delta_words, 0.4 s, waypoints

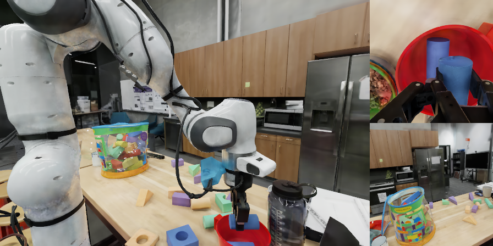R 139 356 458, 1 100 0, 9 0 100, 37. Camera 452, 0 15 99, 100 3 0

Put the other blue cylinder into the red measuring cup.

R left 4 down 43 away 1 tipaway 0 close 36
